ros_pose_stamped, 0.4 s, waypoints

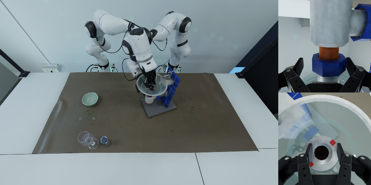R 579 76 309, 18 32 -93, 90 -44 2, 50. L 581 67 230, 89 44 -13, -44 90 -1, 88. Camera 1044 -33 878, -59 3 -81, 2 100 2
right_pose: {position: {x: 0.5787, y: 0.0756, z: 0.3093}, orientation: {x: -0.833, y: -0.521, z: -0.164, w: 0.090}}
right_gripper: {position: 0.0500}
left_pose: {position: {x: 0.5813, y: 0.0675, z: 0.2301}, orientation: {x: -0.172, y: 0.733, z: 0.146, w: 0.642}}
left_gripper: {position: 0.0876}

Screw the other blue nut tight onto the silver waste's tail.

right_pose: {position: {x: 0.5712, y: 0.0699, z: 0.2814}, orientation: {x: -0.836, y: -0.520, z: -0.148, w: 0.091}}
right_gripper: {position: 0.0502}
left_pose: {position: {x: 0.5759, y: 0.0738, z: 0.2281}, orientation: {x: -0.166, y: 0.735, z: 0.144, w: 0.642}}
left_gripper: {position: 0.0874}
